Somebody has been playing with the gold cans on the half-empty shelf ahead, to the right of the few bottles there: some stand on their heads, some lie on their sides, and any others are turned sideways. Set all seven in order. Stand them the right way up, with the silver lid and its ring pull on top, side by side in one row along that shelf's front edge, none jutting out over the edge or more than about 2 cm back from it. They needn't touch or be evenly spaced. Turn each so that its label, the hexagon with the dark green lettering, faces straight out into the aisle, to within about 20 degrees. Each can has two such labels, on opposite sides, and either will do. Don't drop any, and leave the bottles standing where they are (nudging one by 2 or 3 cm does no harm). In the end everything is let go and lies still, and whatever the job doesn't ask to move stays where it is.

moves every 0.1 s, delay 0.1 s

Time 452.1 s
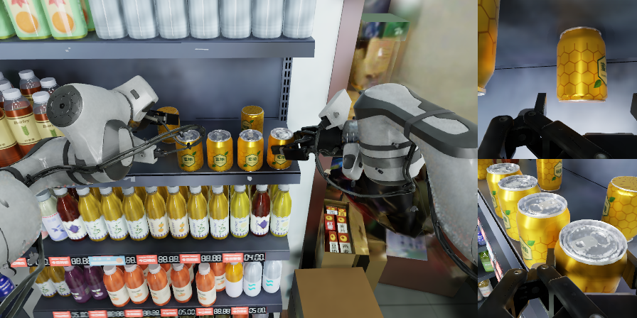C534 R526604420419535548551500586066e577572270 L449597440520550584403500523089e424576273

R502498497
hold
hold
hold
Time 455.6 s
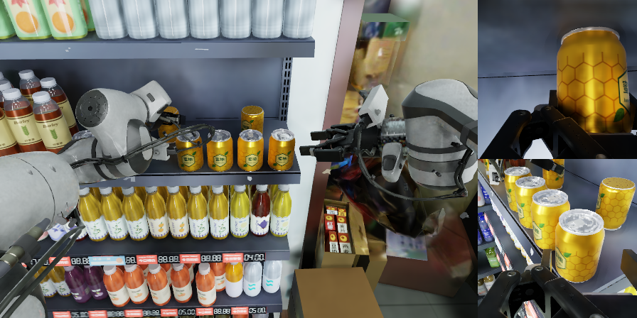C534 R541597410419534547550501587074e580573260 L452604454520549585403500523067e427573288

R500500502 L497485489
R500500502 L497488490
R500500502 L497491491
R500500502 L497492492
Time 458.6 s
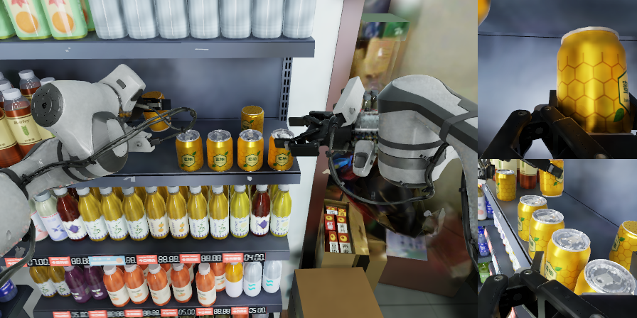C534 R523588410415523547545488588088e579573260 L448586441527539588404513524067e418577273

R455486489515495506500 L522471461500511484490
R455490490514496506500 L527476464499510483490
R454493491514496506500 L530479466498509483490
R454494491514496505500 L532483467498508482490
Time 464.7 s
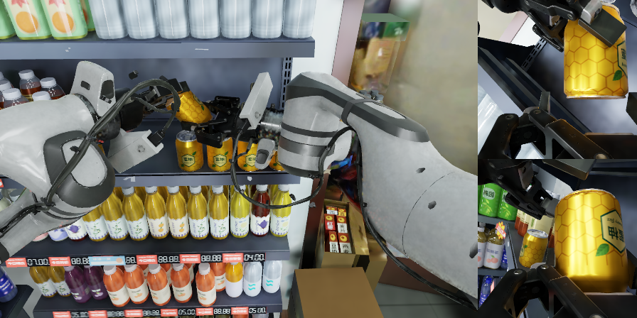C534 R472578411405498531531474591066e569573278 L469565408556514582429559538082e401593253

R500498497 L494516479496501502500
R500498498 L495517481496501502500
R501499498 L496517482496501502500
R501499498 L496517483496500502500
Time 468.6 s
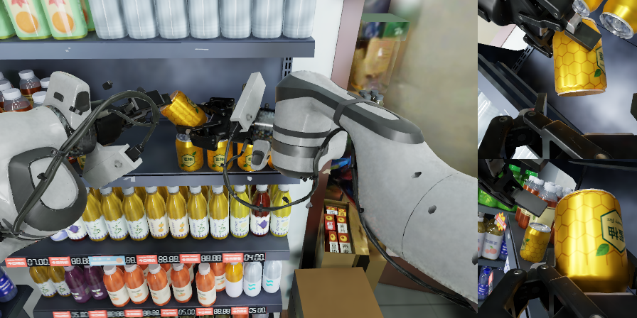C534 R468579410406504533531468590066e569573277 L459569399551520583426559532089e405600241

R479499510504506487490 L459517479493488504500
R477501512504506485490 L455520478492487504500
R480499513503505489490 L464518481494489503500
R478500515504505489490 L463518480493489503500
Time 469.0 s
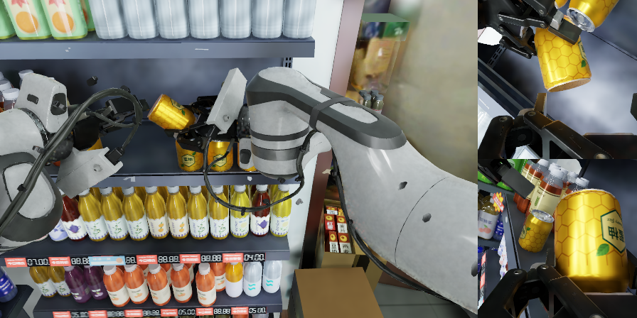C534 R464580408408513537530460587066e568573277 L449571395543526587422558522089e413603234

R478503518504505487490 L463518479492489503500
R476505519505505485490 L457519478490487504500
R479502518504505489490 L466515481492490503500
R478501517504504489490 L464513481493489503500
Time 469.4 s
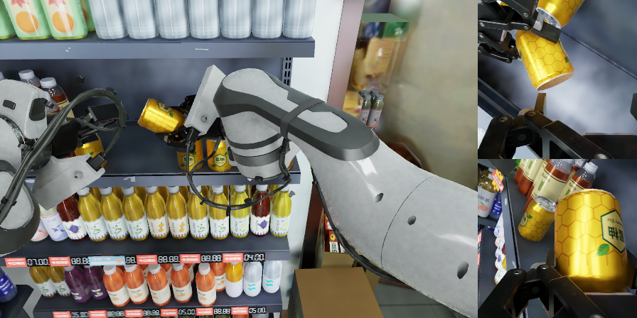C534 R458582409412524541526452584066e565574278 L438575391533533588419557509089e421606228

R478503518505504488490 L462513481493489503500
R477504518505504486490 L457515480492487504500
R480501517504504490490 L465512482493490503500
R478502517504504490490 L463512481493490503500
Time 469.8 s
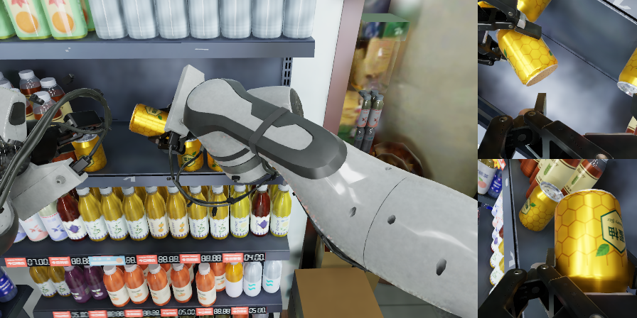C534 R452585410418535545520444580066e562575281 L426578386521540589417555495089e430608225

R478503517505504488490 L460512481493490503500
R476505517505504486490 L455514479492489503500
R479502516504503490490 L464511482493491503500
R477503516504503490490 L463511481492490502500
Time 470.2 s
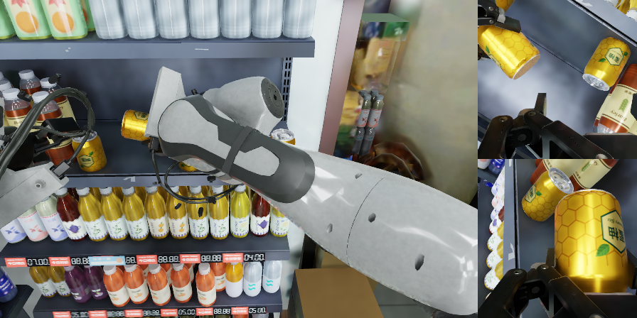C534 R447588410425545548513438577066e560576284 L415581381512546588416552484089e437609224

R477505517505503489490 L462511480491490502500
R475507517505503486490 L456512479490489502500
R479505515504502490490 L464510483492491502500
R475510515505502486490 L476507489494494501500
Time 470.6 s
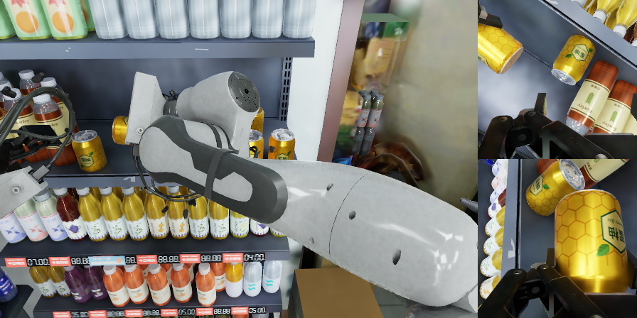C534 R442591411432552552506433574066e556577287 L405583376503552585417549473089e442608224

R472515516506502482490 L488505495496497501500
R477511515517491473490 L494505498497498500500
R481505514527478468490 L496504498497499500500
R489500514534468464490 L497504497497499500500
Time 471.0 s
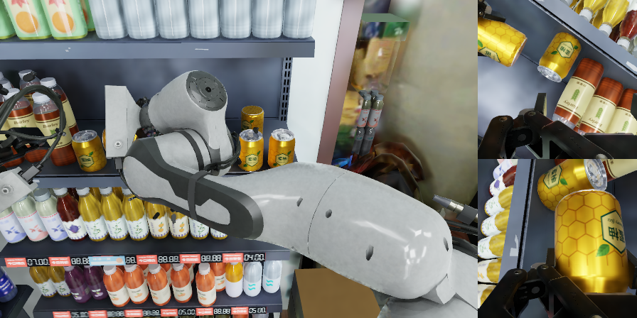C534 R436596411441559556488426566066e552579290 L401584375500554584418547469089e444608225

R496496514537463461490 L497503497
R498496512539461459490 L497502497
R498495511539460458490 L497502498
R498496510540459458490 L498501499
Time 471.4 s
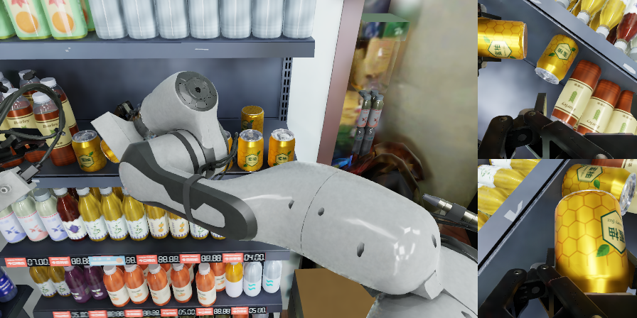C534 R435597412442559557448420530066e551580292 L401584374500556583418547468089e444607225

R497497510540459458490
R498498511540458458490
R498498511540458458490
R491505512530470464490
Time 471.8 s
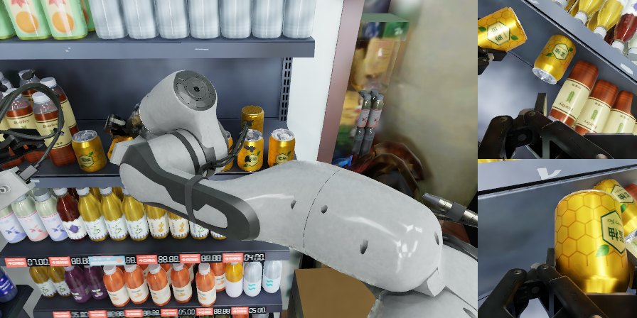C534 R435596412442559557419453466066e551580292 L400585374499557582418547467089e445607225

R484513512522483469490
R478517514515492476490
R474516515510496481490
R477512517507498487490
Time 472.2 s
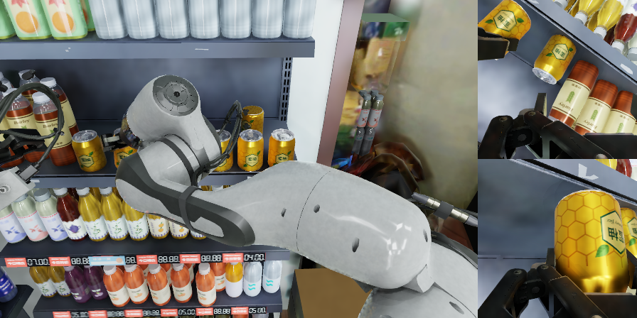C534 R432601412449562560419488443066e550582294 L400585374499557582418547467089e445607225

R482507521505500492490
R487502523504501495490
R490500523503501497490
R491499522503501498490
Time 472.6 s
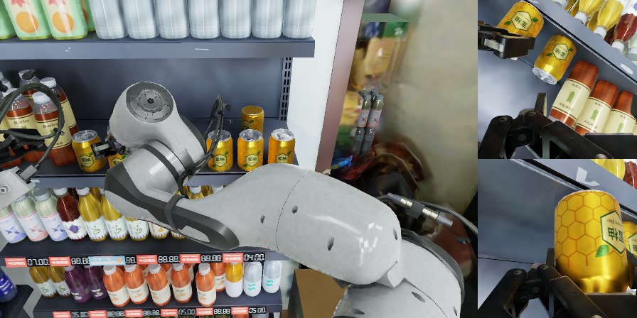C534 R427605413453564561419497441066e545585298 L400585374499557582418547467089e445607225

R492501519503501498490
R492503517503501498490
R493505515
R494503513
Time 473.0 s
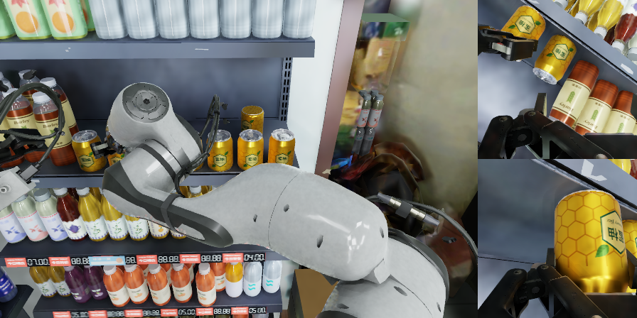C534 R426606416454564562419499441066e543587300 L400585374499557582418547467089e445607225

R495500512
R496500511
R497500511
R497500511
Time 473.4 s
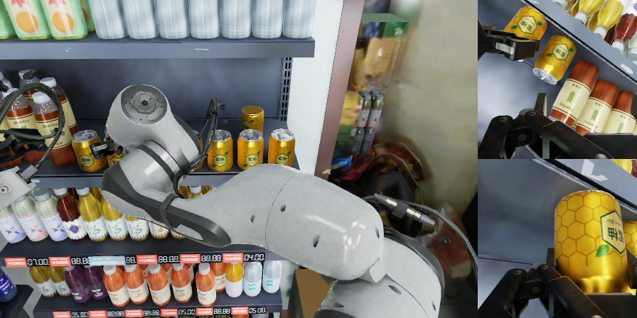C534 R425607416454564562419499441066e542588301 L400585374499557582418547467089e445607225

R497500511
R497500509
R497500506
R498500503
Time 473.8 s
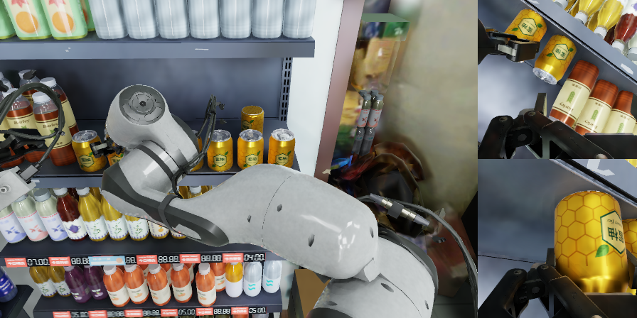C534 R425607419455563563419500442066e541589302 L400585374499557582418547467089e445607225

hold
hold
hold
R502500499
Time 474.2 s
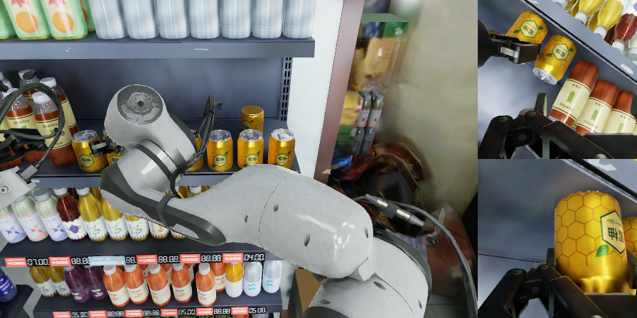C534 R424607419455563564418500442066e540590302 L400585374499557582418547467089e445607225

R502500499
R502500499
R502500499
R502500499
R502500499
R502500499
R502500499
R502500499
R502500499
R502500499
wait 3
R501500498499500500514
R501500498499500500508
R503495494500500500508
R506491489
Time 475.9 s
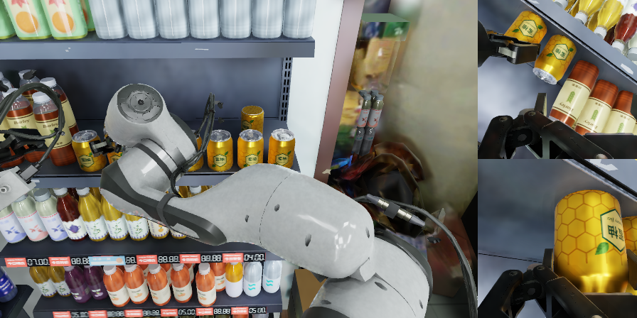C534 R425606419456563564418501442072e541589302 L400585374499557582418547467089e445607225

R508491486
R510493483
R512494481
R513495481498499500500
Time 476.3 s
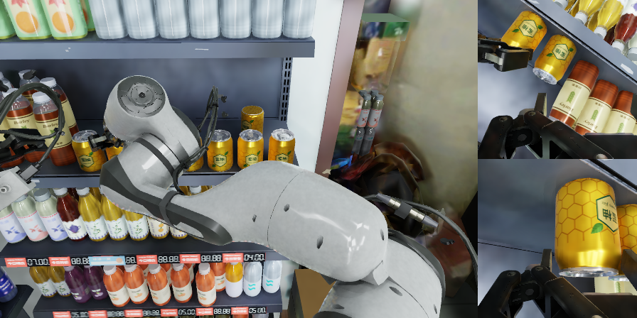C534 R427600417455562565418501442074e543587299 L400585374499557582418547467089e445607225

R520493483499498502500
R527492486500497504500
R536490490503495505514
R541489492505493507514
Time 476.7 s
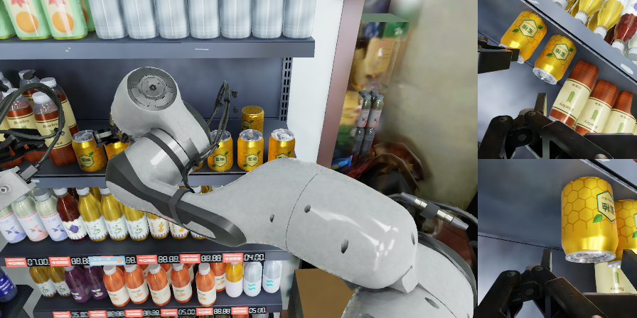C534 R432595414454560565418500442075e548583295 L400585374499557582418547467089e445607225

R539492493505493506512
R541495492505493506500
R542496492505493506500
R544495492505493506500
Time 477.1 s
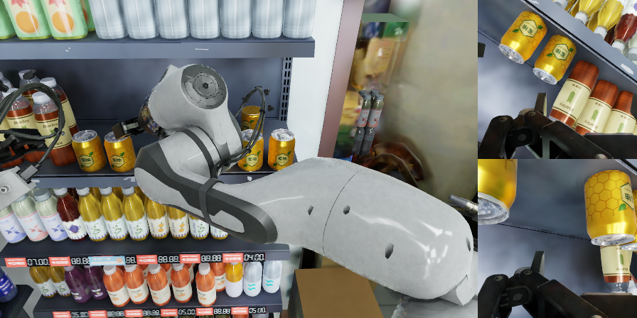C534 R445589414446554565422496438088e556578288 L400585374499557582418547467089e445607225

R533499493504495504500
R534499493503495503500
R535499493503495504500
R541497495503495505500
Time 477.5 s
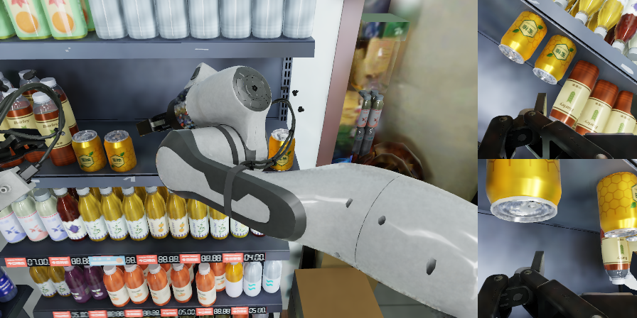C534 R455587413441550563425494434088e561575282 L400585374499557582418547467089e444607225

R548497498503495505500
R551497499503496504500
R551498498503495504500
R535501496502496502500
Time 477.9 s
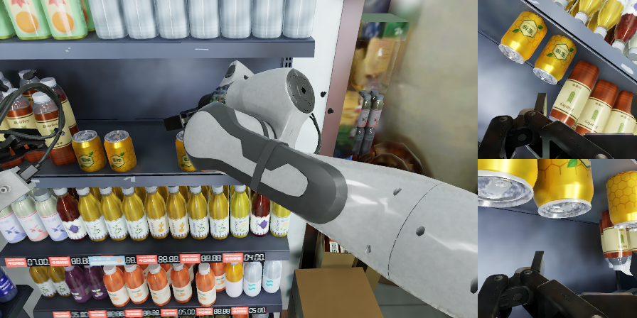C534 R468584414435545561429491430088e566573275 L400585374499557582418547467089e444607225

R534501496501496503500
R534501496501495503500
R540501498501495504500
R532501499501496503500
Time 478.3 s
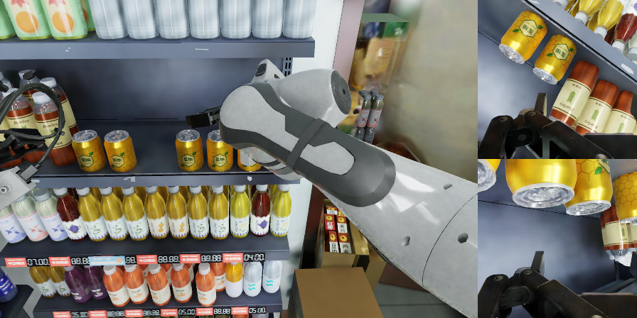C534 R482581414430541559432489428088e571572270 L400584374499557582418547467089e444607225

R533501499502496504500
R533501500502495504500
R539502501502494505500
R530502502501496504500
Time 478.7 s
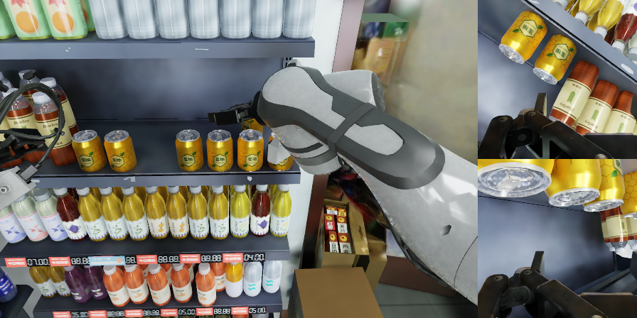C534 R493580414427537557435487425088e574572267 L400584374499557582418547467089e444607225

R530505507502494503500
R529509513503492502500
R534512520503490502500
R526510520503493502500
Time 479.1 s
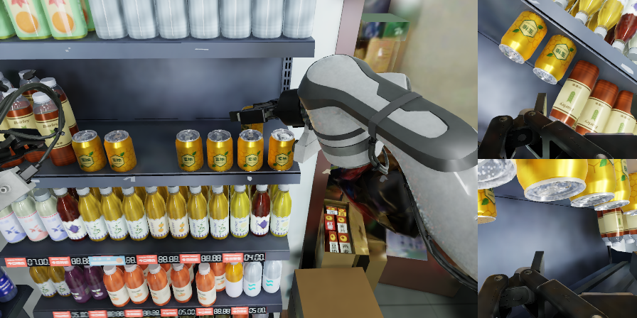C534 R504580415422534553440485421088e577572267 L400584374499557582418547467089e444607225

R522512529503492500500
R517514537504490499500
R518517545505488498500
R514514543505491498500
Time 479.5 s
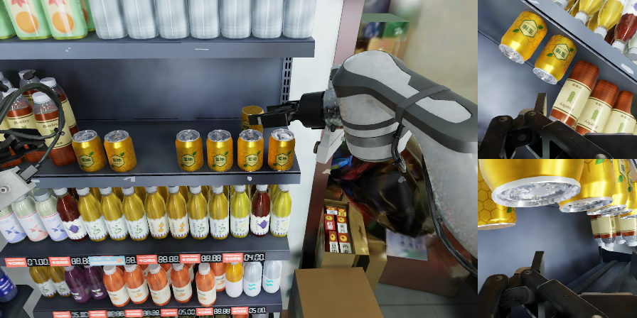C534 R513584418417532546448486416088e578573271 L400584374499557582418547467089e444607225

R513517548505491497500
R510518550505490497500
R506514543505491497500
R506514542504492497500
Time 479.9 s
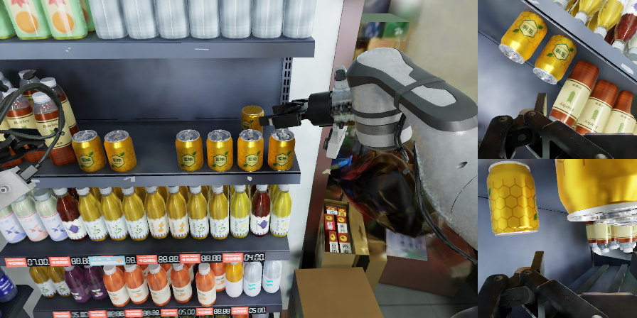C534 R518588427413532539456489411088e575574282 L400584374499557582418547467089e444607225

R505514540504493497500
R504513539504493498500
R505514539505493498500
R505514537504493498500
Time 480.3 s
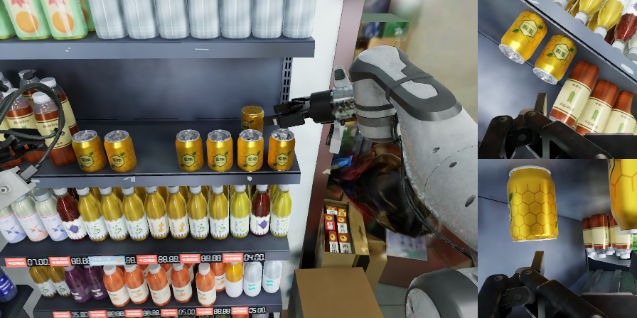C534 R520591433411532533463492408088e572577292 L400584374499557582418547467089e444607225

R504514535504494498500
R503513533504494498500
R502512532504494498500
R501510527503496499500
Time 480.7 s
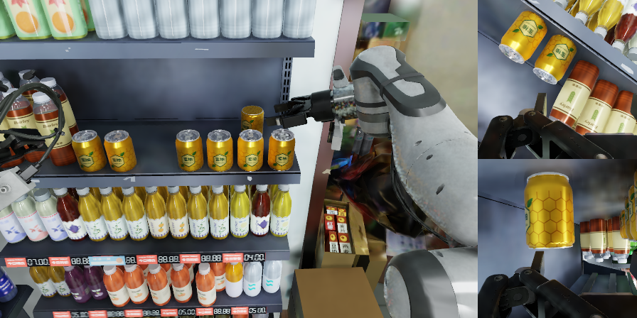C534 R521594439410533529468495405088e571580300 L400584374499557582418547467089e444607225

R501510526503496499500
R501510524502496499500
R501509523502496499500
R501510523503497499500
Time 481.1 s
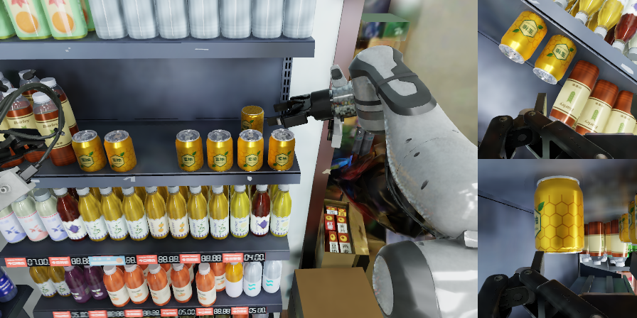C534 R522596442410534526471497404088e571583305 L400584374499557582418547467089e444607225

R501511523503497499500
R501511523503496499500
R501510521502497500500
R500508519502498500500
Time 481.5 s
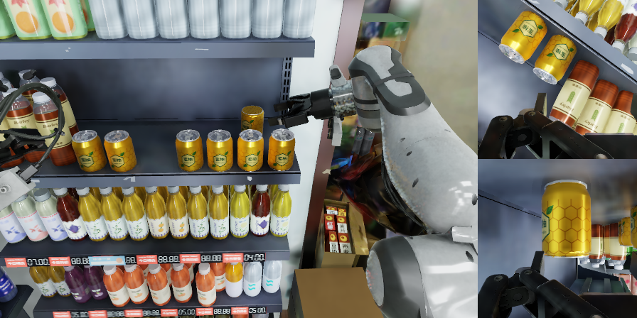C534 R523597445409534524474498404088e571585310 L400584374499557582418547467089e444607225

R499507517
R498506514
R498505513
R499506512
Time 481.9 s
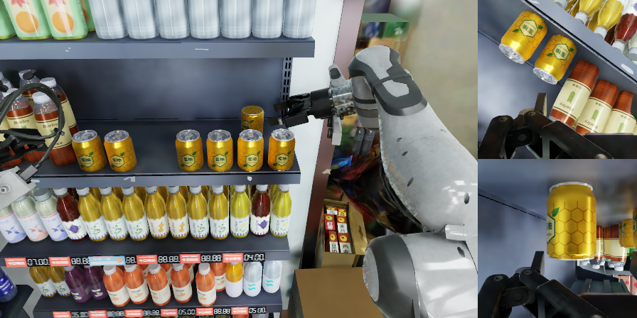C534 R523597446409535524474499403088e571587312 L400584374499557582418547467089e444607225

R499506511
R499505509
R499502505
R499499502
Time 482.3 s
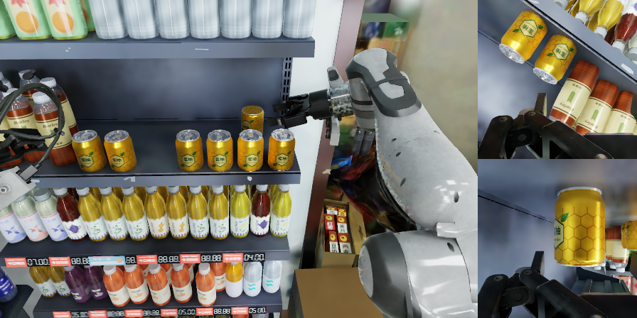C534 R523600449409534523475500403088e571589315 L400584374499557582418547467089e444607225

R500497499
R500497498
R500498498
R500499498
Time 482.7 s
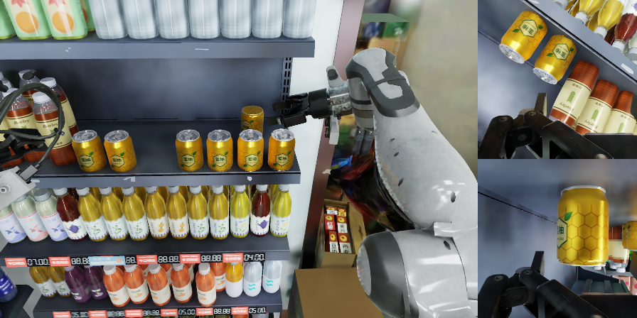C534 R522599450409534523475501403088e571590316 L400584374499557582418547467089e444607225

R500500498
R500500498
R500500498
R500500498
R500500498
R500500498
R500500498
R500500498
R500500498
R500500498
R500501498
R500501498
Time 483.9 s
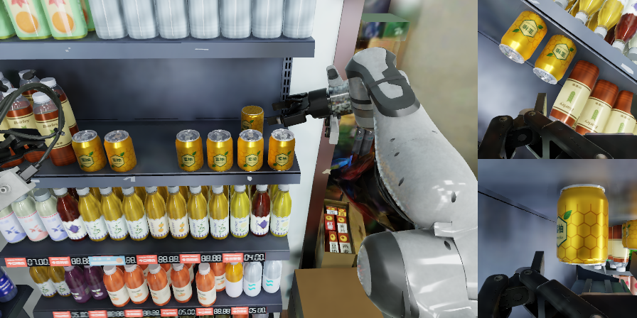C534 R522599449409534523475500403088e571590315 L400584374499557582418547467089e444607225

hold
hold
hold
hold
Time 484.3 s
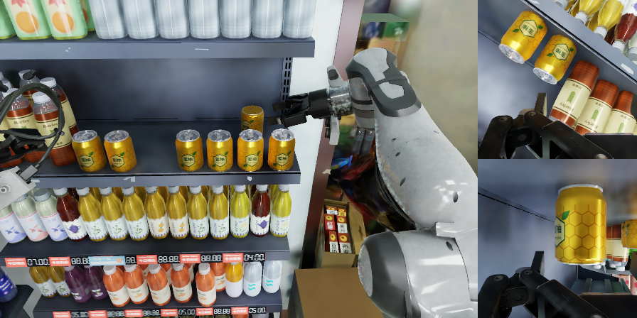C534 R522599449409534523475499403088e571589315 L400585374499557582418547467089e444607225

hold
hold
R487506504
R473511507
R467513509
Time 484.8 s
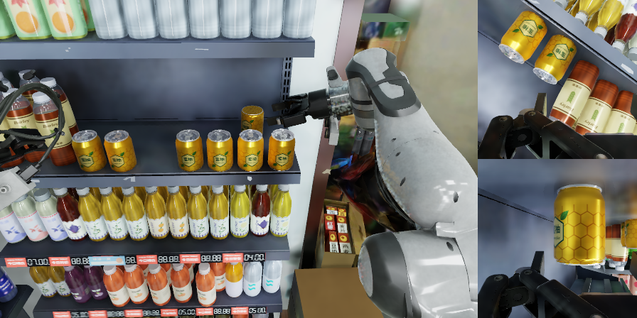C534 R521599449408533523476499403088e571589315 L400585374499557582418547467089e444607225

R465515511
R470515513
R479513513
R487512512
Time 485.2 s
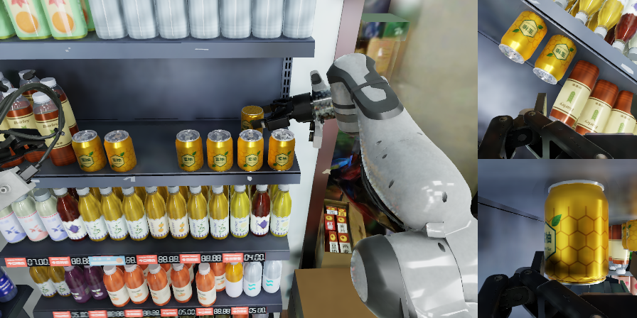C534 R511602449408533522476499403088e568589315 L400585374499557582418547467089e444607225

R491509512
R495507511
R497506510
R498505510
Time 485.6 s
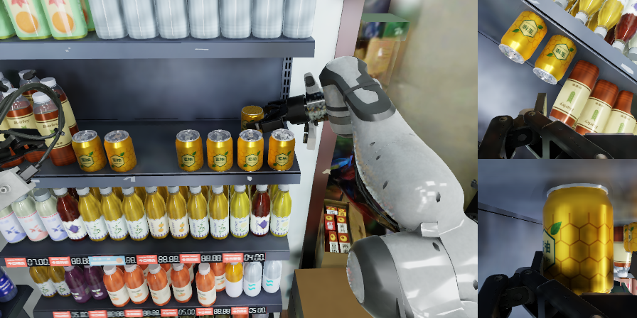C534 R508603450408533522476498403088e567590315 L400585374499557582418547467089e444607225

R499505510
R498505509
R498505509
R498504508501500498460
R498502507501500498460
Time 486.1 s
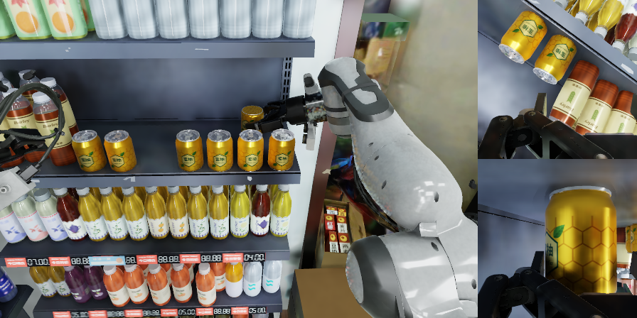C534 R508604450408533523475498403088e567590316 L400585374499557582418547467089e444607225

R499500506501500499460
R500499504501500499460
R503495501500500499460
R506491499500500500460
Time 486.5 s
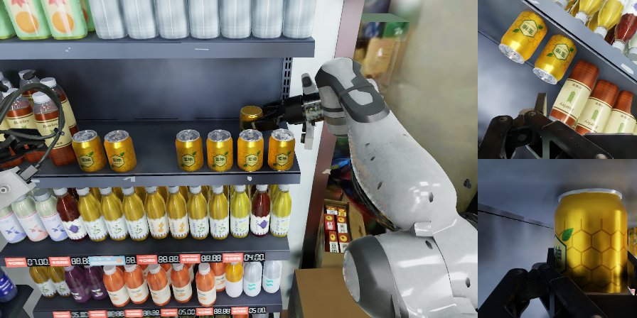C534 R507605452409534523475500403065e566591317 L400585374499557582418547467089e444607225

R510486497500500500460
R512481495499500501460
R510482494
R507484493
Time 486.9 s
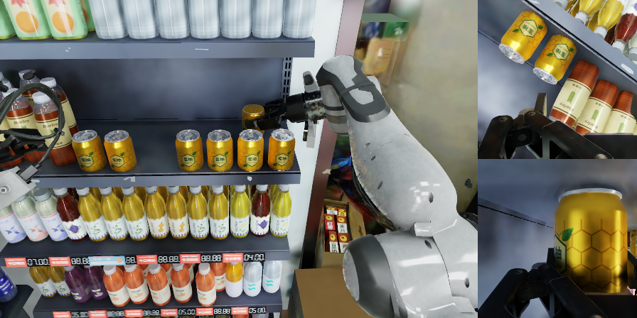C534 R509604453410535524474501403065e566592317 L400585374499557582418547467089e444607225

R504487493498498502490
R503489493498498502490
R503490493498499502490
R503491495
